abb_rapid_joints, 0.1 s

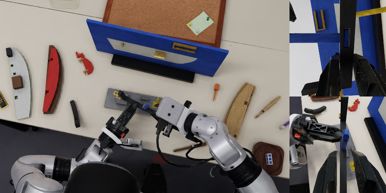R joints -48 -71 28 -32 60 43 34, 259 -49 163, 24 78 -58, 97 -24 9, 20. L joints -23 36 -79 -20 69 57 12, 275 14 101, 90 -44 6, 13 13 -98, 16. Camera 82 -54 940, 26 5 -96, 20 -98 0
T_ROB_R: MoveAbsJ [-48.1,-70.9,28.1,-31.5,59.7,43.3,33.8], vmax, fine, tool0;
T_ROB_R: g_MoveTo 20.3;
T_ROB_L: MoveAbsJ [-22.6,35.7,-79.0,-20.0,69.1,57.4,11.8], vmax, fine, tool0;
T_ROB_L: g_MoveTo 15.8;

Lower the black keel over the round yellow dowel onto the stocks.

T_ROB_R: MoveAbsJ [-48.1,-70.9,28.2,-31.5,59.6,43.3,33.8], vmax, fine, tool0;
T_ROB_R: g_MoveTo 21.2;
T_ROB_L: g_MoveTo 0.0;
